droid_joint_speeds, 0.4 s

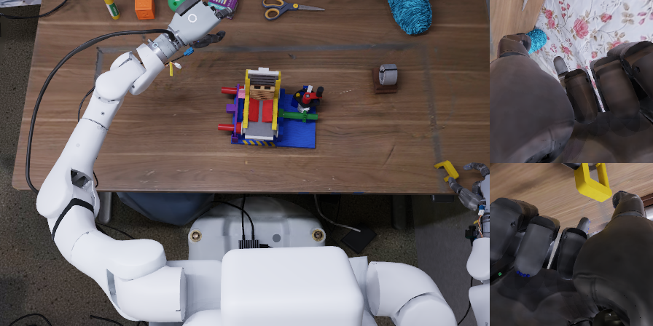R joints -118 -29 36 -112 -6 10 -8, 301 -536 88, 55 30 -78, -54 84 -5, 40, tips -60 -143 231, -58 -194 231, -25 -142 130, -7 -151 124, 12 -154 121. L joints 17 49 43 -84 49 -26 16, 673 89 262, 55 -38 -74, 62 -41 67, 36, tips -55 142 227, -56 189 228, -20 146 129, -1 148 123, 18 153 118. Camera -14 54 1279, 29 -1 -96, -2 -100 0

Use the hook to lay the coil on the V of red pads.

[0.04, 0.05, 0.04, 0.04, 0.11, -0.01, 0.10, 0.59, 0.000, 0.000, 0.000, 0.000, 0.000, 0.000, 0.000, 0.000, 0.000, 0.000, 0.000, 0.000, 0.000, 0.000, 0.000, 0.00, 0.00, 0.00, 0.00, 0.00, 0.00, 0.00, 0.60, 0.000, 0.000, 0.000, 0.000, 0.000, 0.000, 0.000, 0.000, 0.000, 0.000, 0.000, 0.000, 0.000, 0.000, 0.000]
